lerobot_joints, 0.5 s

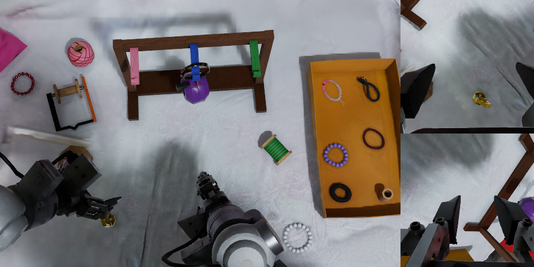R joints -56 76 -18 114 -94 -11 -75, 403 40 150, 57 20 -79, 59 58 57, 38. L joints 76 -18 -19 -121 -46 39 16, 380 241 192, 40 -41 -82, -71 -71 0, 88. Camera 146 40 1229, 32 2 -95, 7 -100 0
{"right_j1.pos": -56.2, "right_j2.pos": 76.2, "right_j3.pos": -18.3, "right_j4.pos": 113.6, "right_j5.pos": -93.9, "right_j6.pos": -10.8, "right_j7.pos": -74.6, "right_grip.pos": 39, "left_j1.pos": 75.6, "left_j2.pos": -18.3, "left_j3.pos": -18.8, "left_j4.pos": -120.9, "left_j5.pos": -45.7, "left_j6.pos": 39.4, "left_j7.pos": 16.5, "left_grip.pos": 89}

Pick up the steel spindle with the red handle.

{"right_j1.pos": -43.3, "right_j2.pos": 70.6, "right_j3.pos": -26.5, "right_j4.pos": 110.7, "right_j5.pos": -71.8, "right_j6.pos": -29.1, "right_j7.pos": -87.7, "right_grip.pos": 39, "left_j1.pos": 72.0, "left_j2.pos": -14.2, "left_j3.pos": -13.3, "left_j4.pos": -120.7, "left_j5.pos": -50.0, "left_j6.pos": 36.4, "left_j7.pos": 13.2, "left_grip.pos": 90}
